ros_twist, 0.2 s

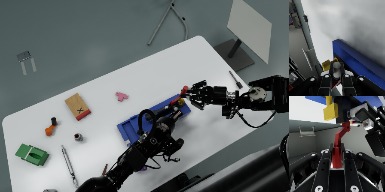R 389 -148 131, 61 74 -28, -75 66 8, 19. L 348 -103 60, 37 -75 -55, -1 59 -81, 16. Camera 136 167 847, 40 -20 -89, -45 -89 0

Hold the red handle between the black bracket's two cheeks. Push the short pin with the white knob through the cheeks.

right_twist: {linear: {x: 0.000, y: 0.001, z: -0.001}, angular: {x: 0.00, y: 0.00, z: 0.00}}
right_gripper: {position: 0.000}
left_twist: {linear: {x: 0.000, y: 0.000, z: 0.000}, angular: {x: 0.00, y: 0.00, z: 0.00}}
left_gripper: {position: 0.000}
